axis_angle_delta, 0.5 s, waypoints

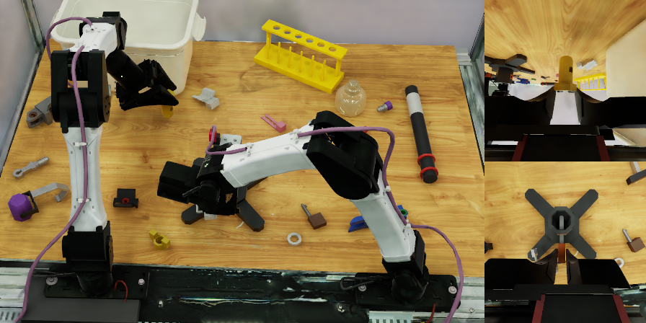R 183 63 57, 71 -9 -70, -10 -99 2, 14. L 448 200 108, 8 -49 -87, 99 17 -1, 40. Camera -668 0 1199, 64 2 -77, 3 -100 0

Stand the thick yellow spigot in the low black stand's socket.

right position: -2.0 0.3 0.1; rotation: 0.12 -0.35 0.93 0.3; gripper: 0.0
left position: -5.1 -3.4 1.3; rotation: 0.05 0.01 -1.00 14.3; gripper: 0.0
